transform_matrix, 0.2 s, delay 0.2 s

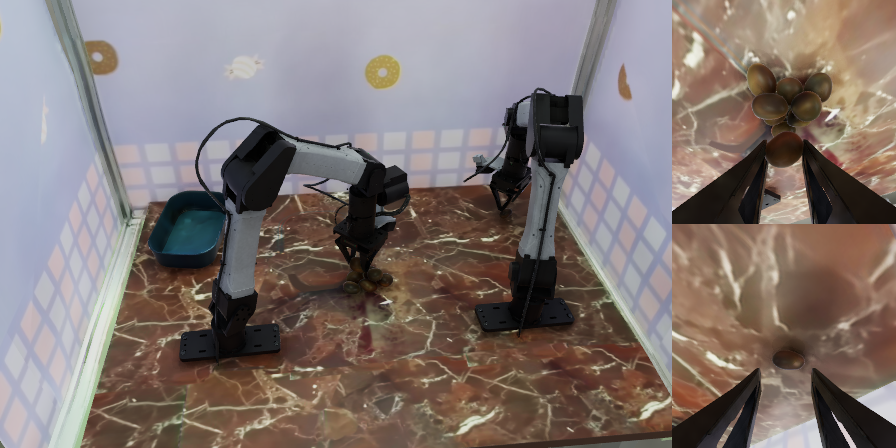R 348 -390 51, -3 2 -100, 65 -76 -3, 53. L 142 27 76, -3 3 -100, -70 -72 0, 38. Camera -772 191 944, 77 -10 -63, -12 -99 0
right matrix: 0.756 0.654 -0.025 0.348 0.654 -0.756 0.020 -0.390 -0.006 -0.032 -0.999 0.051; gripper: 0.053
left matrix: 0.716 -0.698 -0.026 0.142 -0.697 -0.716 0.026 0.027 -0.037 -0.001 -0.999 0.076; gripper: 0.038

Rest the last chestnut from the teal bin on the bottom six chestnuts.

right matrix: 0.754 0.656 -0.030 0.347 0.656 -0.754 0.010 -0.393 -0.016 -0.027 -0.999 0.047; gripper: 0.054
left matrix: 0.717 -0.697 -0.013 0.142 -0.697 -0.717 0.021 0.027 -0.023 -0.006 -1.000 0.075; gripper: 0.033
